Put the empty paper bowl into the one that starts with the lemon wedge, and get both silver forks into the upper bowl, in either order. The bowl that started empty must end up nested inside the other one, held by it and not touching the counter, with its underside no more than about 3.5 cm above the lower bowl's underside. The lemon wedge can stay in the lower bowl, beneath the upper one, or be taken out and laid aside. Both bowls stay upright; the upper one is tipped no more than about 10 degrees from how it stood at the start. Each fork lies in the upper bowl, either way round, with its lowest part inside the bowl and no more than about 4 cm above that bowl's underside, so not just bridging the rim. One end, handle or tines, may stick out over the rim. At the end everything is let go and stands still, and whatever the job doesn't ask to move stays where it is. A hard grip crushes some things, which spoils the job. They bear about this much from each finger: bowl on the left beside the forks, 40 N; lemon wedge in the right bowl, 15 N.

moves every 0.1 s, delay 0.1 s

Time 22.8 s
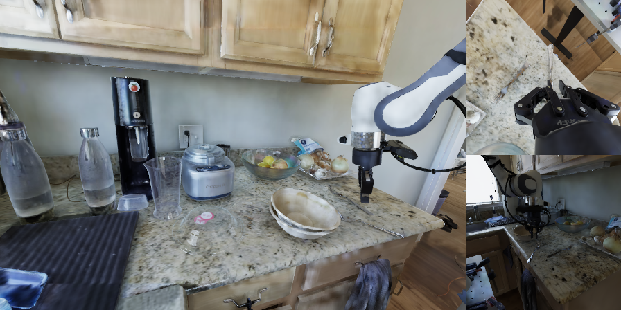C518 R612578385517598492453501412026e654435318

R504502497
R503502497
R501501498
hold
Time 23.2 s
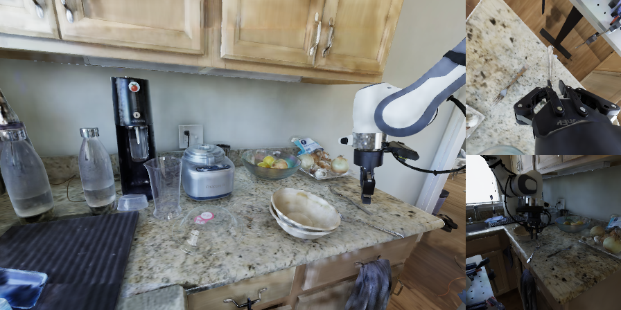C518 R613579385517598491453500412026e654435319

hold
hold
hold
hold
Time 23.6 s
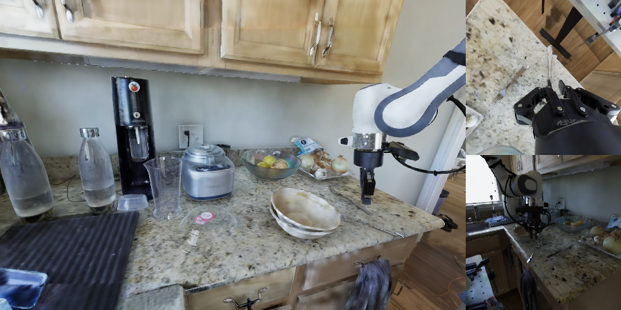C518 R613579384517598491453500412026e654436319

hold
R501510500
R501520499500499500500
R502532499500498500500
R502538501501497500500
R501533502
R500531502
